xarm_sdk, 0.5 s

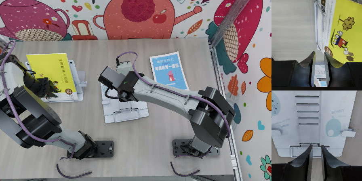R 221 64 88, 40 5 -91, 16 -99 1, 16. L 234 393 91, -1 -1 -100, 100 3 -1, 18. Camera -23 28 810, 35 0 -94, -2 -100 -1
right.set_servo_cartesian([220.9, 64.1, 88.0, 179.2, -24.1, 9.4])
right.set_gripper_position(157)
left.set_servo_cartesian([233.5, 393.3, 90.8, -179.7, 0.5, 91.6])
left.set_gripper_position(174)

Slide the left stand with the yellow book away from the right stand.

left.set_servo_cartesian([237.4, 393.0, 67.4, -179.7, 0.7, 91.6])
left.set_gripper_position(172)
